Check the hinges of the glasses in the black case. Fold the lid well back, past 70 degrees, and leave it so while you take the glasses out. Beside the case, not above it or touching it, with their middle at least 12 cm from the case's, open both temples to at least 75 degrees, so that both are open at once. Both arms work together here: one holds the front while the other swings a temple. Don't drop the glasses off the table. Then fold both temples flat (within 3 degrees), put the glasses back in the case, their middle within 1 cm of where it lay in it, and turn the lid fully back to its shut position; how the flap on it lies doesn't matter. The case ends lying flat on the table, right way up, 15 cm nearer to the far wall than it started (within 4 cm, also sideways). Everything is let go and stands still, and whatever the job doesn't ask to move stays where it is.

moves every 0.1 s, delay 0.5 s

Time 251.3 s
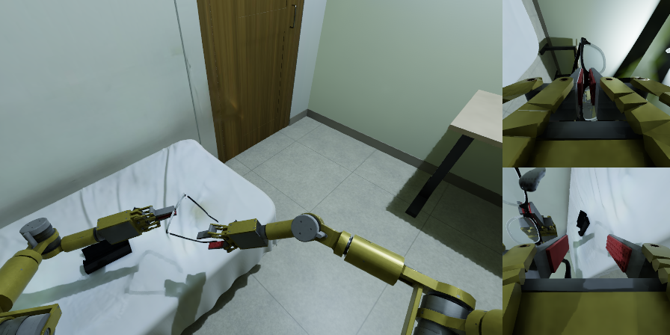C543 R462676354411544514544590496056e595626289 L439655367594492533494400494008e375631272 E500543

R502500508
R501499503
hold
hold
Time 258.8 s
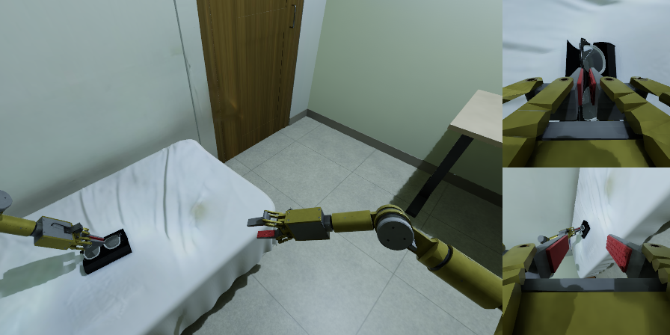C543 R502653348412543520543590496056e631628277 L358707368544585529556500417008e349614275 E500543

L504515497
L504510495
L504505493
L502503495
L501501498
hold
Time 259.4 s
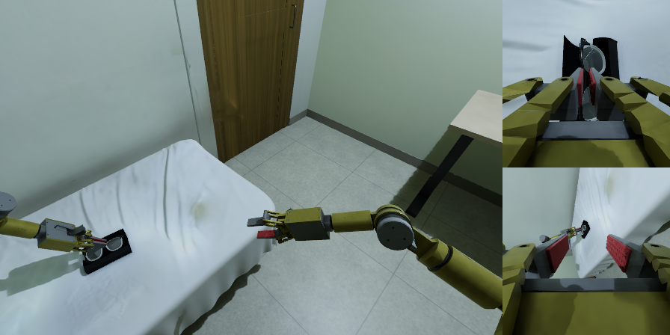C543 R502653348412543520543590496056e631628277 L359711368544585529555500416008e350614276 E500543

hold
hold
hold
L501501498
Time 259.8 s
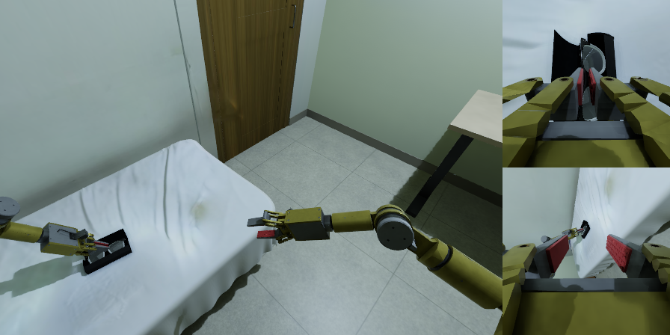C543 R502653348412543520543590496056e631628277 L361713366544585529555500416008e351616274 E500543

L501501496
L504502492
L506502489
L505504491
L503505495
L502505499500499500507
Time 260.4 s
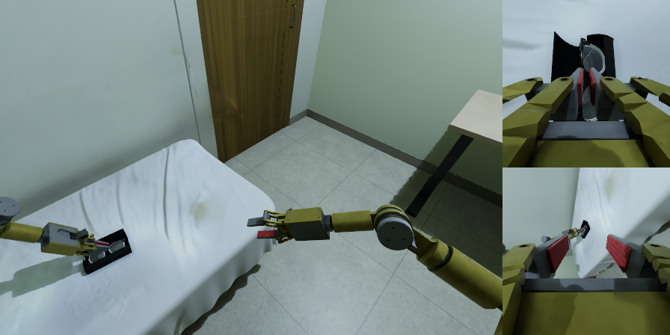C543 R502653348412543520543590496056e631628277 L362713366544585529555500416008e351616273 E500543

L501505501
L501503501500500500514
L500501501500501500511
L500500500500500500509
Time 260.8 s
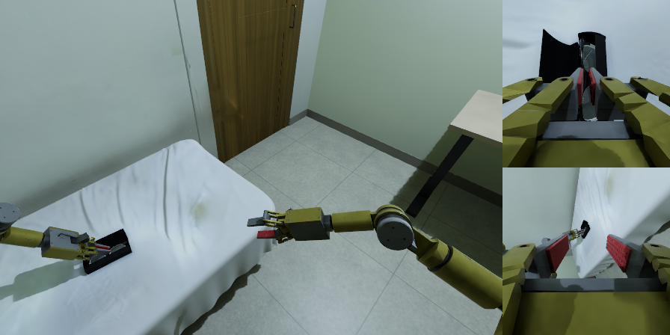C543 R502653348412543520543590496056e631628277 L363714363544585529555500416008e351619269 E500543

L500499501
L499493502
L498488503
L497484505
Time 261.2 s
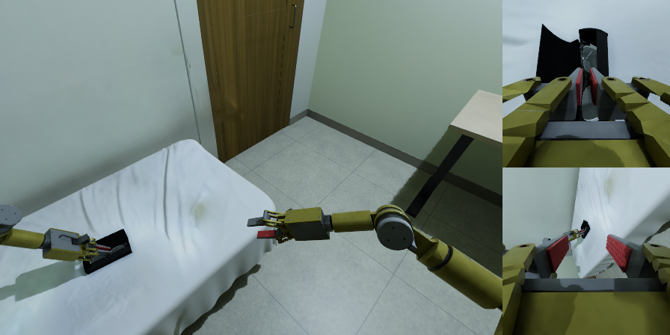C543 R502653348412543520543590496056e631628277 L363715363544585529555500417014e351619269 E500543

L496482506
L497489504
L498496502
hold
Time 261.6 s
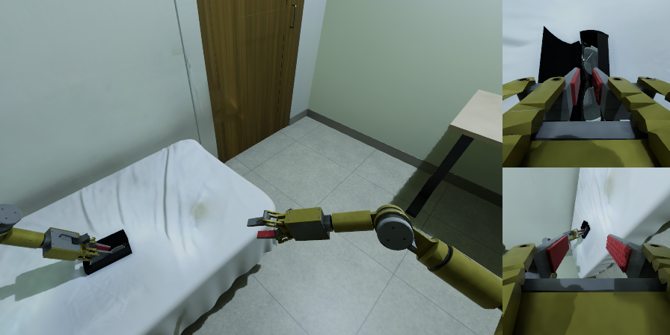C543 R502653348412543520543590496056e631628277 L363714363544585529555500417018e351619269 E500543

hold
hold
hold
L497498508499494500508
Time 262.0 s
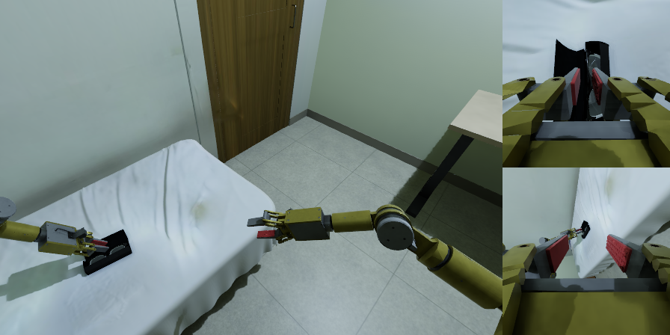C543 R502653348412543520543590496056e631628277 L362709365544585529555500417018e349617269 E500543

L494497516499488500508
L491497525499482501520
L489498531498476502516
L493511522499484502514
L499523511500493501505
L502521501500497500500
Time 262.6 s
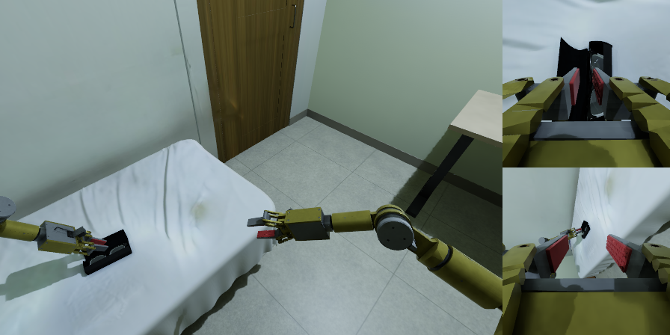C543 R502653348412543520543590496056e631628277 L361708367542585531561499421022e350618270 E500543

L505515496
L505503492
L506493491
L507488489
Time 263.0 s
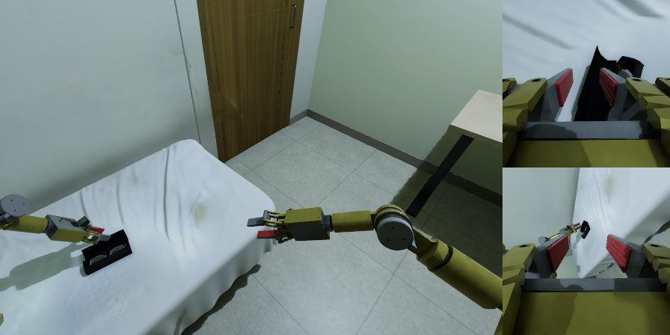C543 R502653348412543520543590496056e631628277 L357710377530587540579500439040e353620271 E500543

L508487487
L510490483
L512492480
L514497477
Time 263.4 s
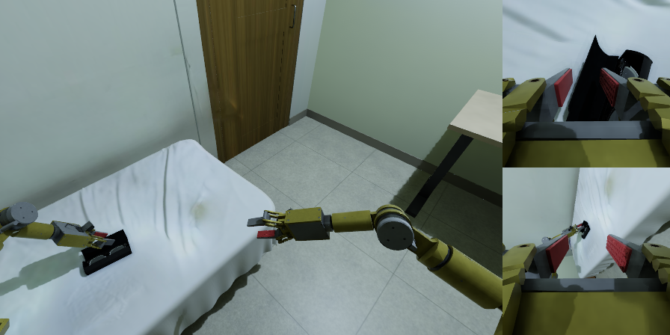C543 R502653348412543520543590496056e631628277 L359714376530587540580500441041e355622269 E500543

L516500475
L516504474
L515506475499499500500
L510506479498488500509
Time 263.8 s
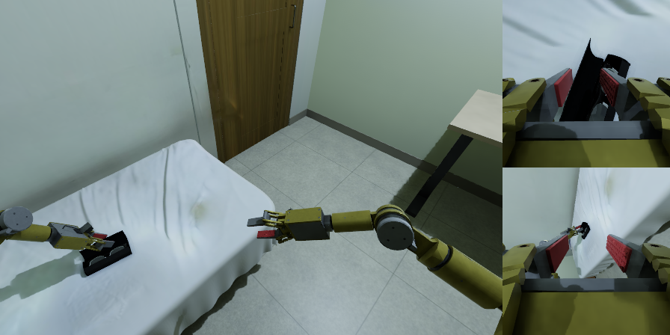C543 R502653348412543520543590496056e631628277 L363709370530586540580500441041e354625261 E500543

L505504483497479501509
L503503484496473501517
L500502486496469501513
L503502487496468501517
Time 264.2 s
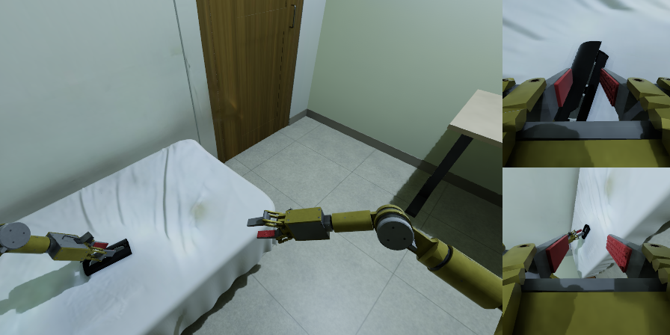C543 R502653348412543520543590496056e631628277 L369708360529587540581500441041e356630250 E500543

L506502489496467500511
L509502490496467499515
L512502490495467499510
L512503493496470498513
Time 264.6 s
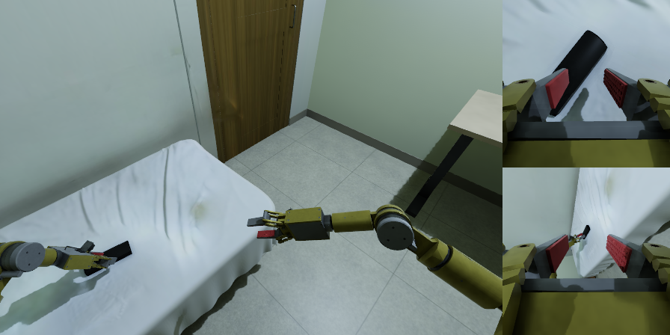C543 R502653348412543520543590496056e631628277 L369710353513589543596499472055e369637240 E500543

L512504495497472498508
L505507500498482499507
L500510507499493499500e488499510
L497508505e477501504
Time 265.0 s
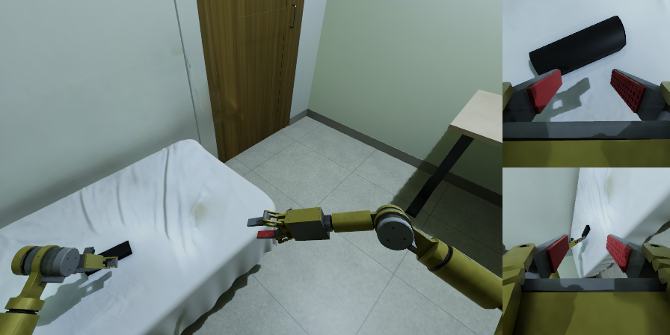C543 R502653348412543520543590496056e631628277 L370711346491592537597500524072e391643240 E500543

L496503503
L499501502
hold
hold
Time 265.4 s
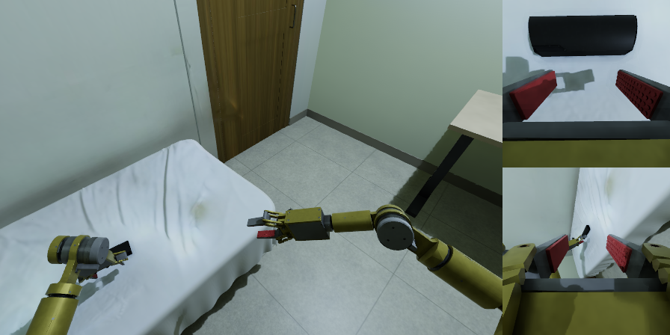C543 R502653348412543520543590496056e631628277 L374714345482594529584500554081e406643247 E500543

hold
L498505502
L497510503
L494514506500501500500
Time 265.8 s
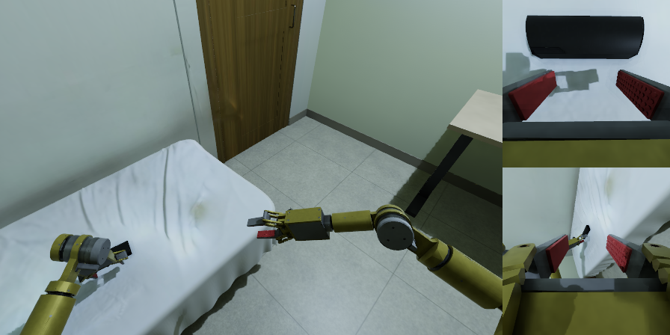C543 R502653348412543520543590496056e631628277 L373715346481594528583500555081e400643248 E500543

L492516510e484499507
L490510513500499501500e485497513
L488503516500498501500
L487500520500495500500
L485499522500493500500
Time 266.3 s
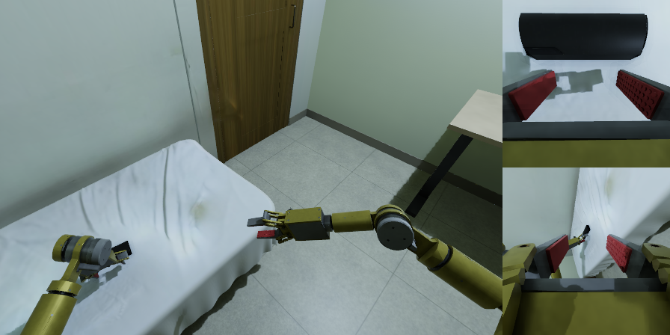C543 R502653348412543520543590496056e631628277 L372718347482594528584500555081e399643249 E500543

L481498525500492500500
L478498527500492500500
L476498528500493500500
L476498527500494500500
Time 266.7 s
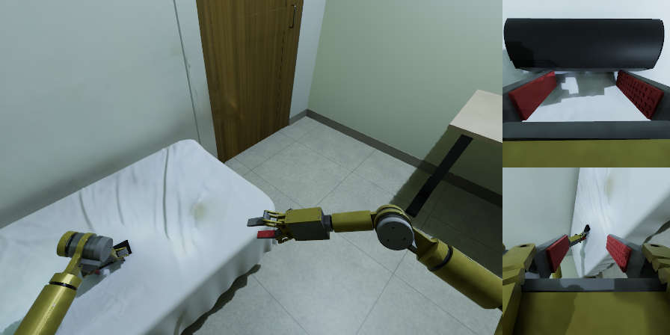C543 R502653348412543520543590496056e631628277 L369722352481594528583500556081e395642253 E500543

L474498526501496501500
L474498525501497501500
L476498520500497500500
L479498518
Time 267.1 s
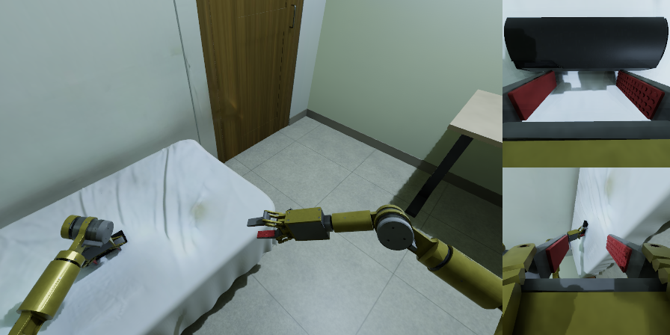C543 R502653348412543520543590496056e631628277 L360722363478594525575500566082e392637267 E500543

L489497510
L497496502
L509490492
L517484484
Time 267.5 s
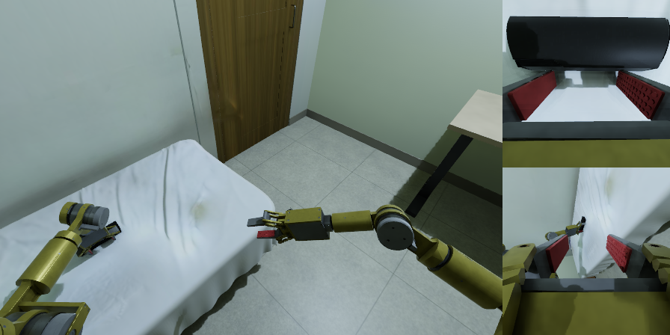C543 R502653348412543520543590496056e631628277 L350722374476594524571500570082e387631278 E500543

L519477482
L517469483
L512476490
L507487495
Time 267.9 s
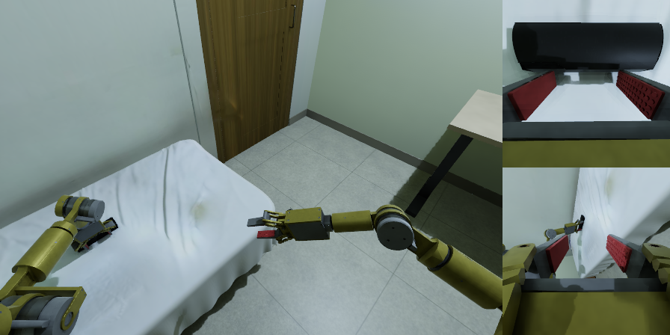C543 R502653348412543520543590496056e631628277 L346720377476594524570500571082e385628282 E500543

L503494497
L501498500
hold
hold
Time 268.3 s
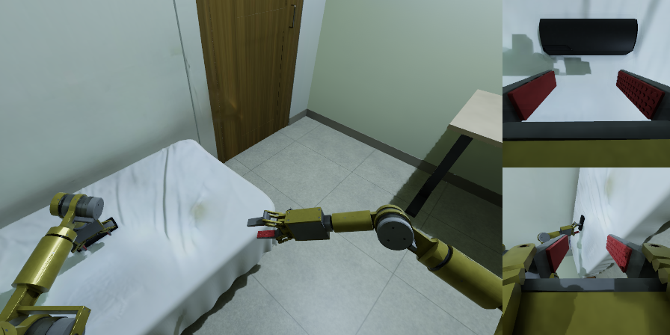C543 R502653348412543520543590496056e631628277 L353709370476594524570500571082e389633276 E500543

hold
hold
hold
hold
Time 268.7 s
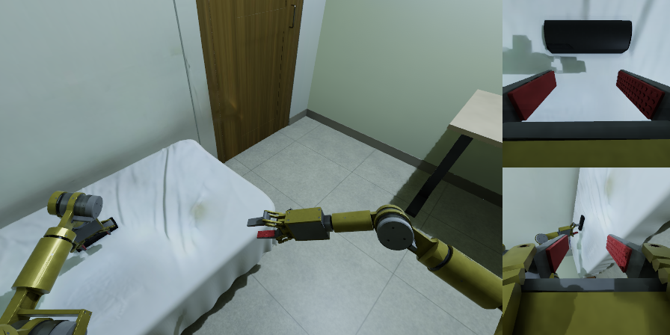C543 R502653348412543520543590496056e631628277 L354707369476594524570500572082e390634275 E500543

hold
hold
hold
hold
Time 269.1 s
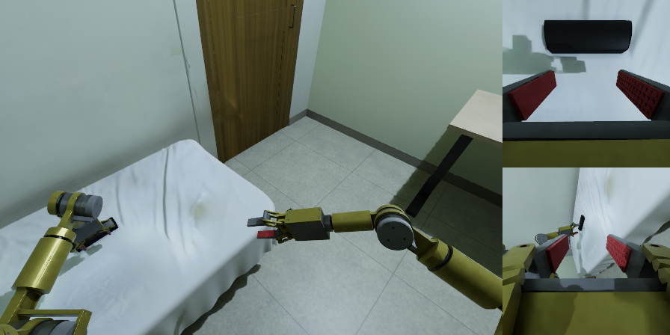C543 R502653348412543520543590496056e631628277 L354707369476594524570500572082e390634275 E500543

hold
hold
hold
hold
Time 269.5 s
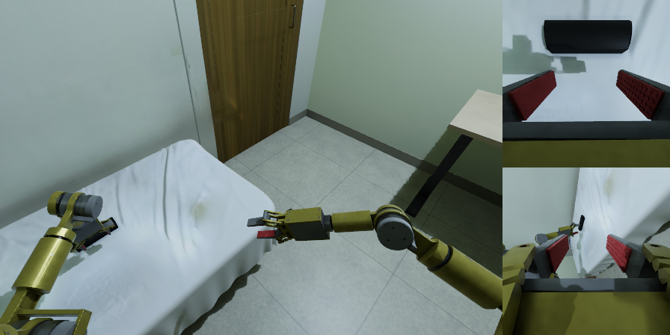C543 R502653348412543520543590496056e631628277 L354707369476594524570500572082e390634275 E500543

done
